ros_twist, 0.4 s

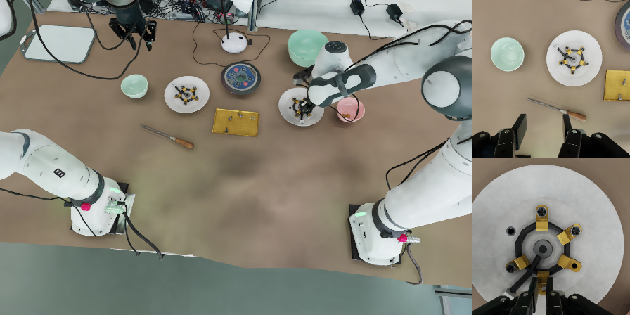R 453 -277 60, -2 -1 -100, 63 -78 -1, 14. L 422 352 384, 0 0 -100, 2 -100 0, 46. Camera -230 -12 1044, 40 3 -92, 9 -100 1

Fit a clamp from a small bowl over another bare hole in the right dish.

right_twist: {linear: {x: 0.000, y: 0.001, z: -0.002}, angular: {x: 0.00, y: 0.00, z: 0.00}}
right_gripper: {position: 0.000}
left_twist: {linear: {x: 0.000, y: 0.000, z: 0.000}, angular: {x: 0.00, y: 0.00, z: 0.00}}
left_gripper: {position: 0.045}
